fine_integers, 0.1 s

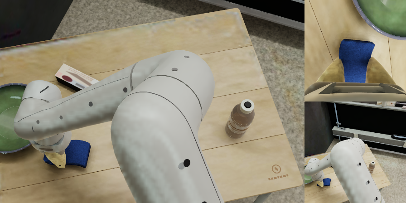R 467 298 34, 0 0 -100, 100 4 0, 64. Camera 155 23 1071, 42 4 -91, 9 -100 0
46730,29756,3363,-21704,-22686,-63,6411

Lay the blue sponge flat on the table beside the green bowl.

46610,29623,1808,-21722,-22666,42,2382
